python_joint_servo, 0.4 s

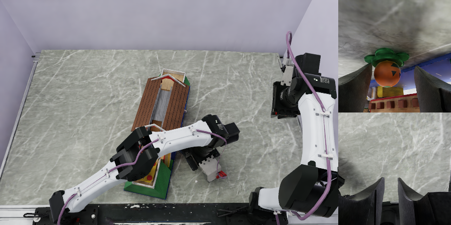R joints -14 77 78 -68 -2 -5, 271 -366 218, 42 -6 -91, -15 -99 0, 19. L joints -69 149 132 -81 -10 80, 244 -103 17, 14 16 -98, -53 85 7, 61. Camera -189 9 974, 52 -4 -85, -2 -100 3
right.servo_j([-0.240, 1.350, 1.365, -1.183, -0.038, -0.079])
right.gripper.move(0.019)
left.servo_j([-1.199, 2.598, 2.309, -1.419, -0.182, 1.403])
left.gripper.move(0.061)

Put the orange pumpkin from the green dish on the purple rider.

right.gripper.move(0.020)
left.servo_j([-1.205, 2.561, 2.264, -1.371, -0.183, 1.405])
left.gripper.move(0.058)
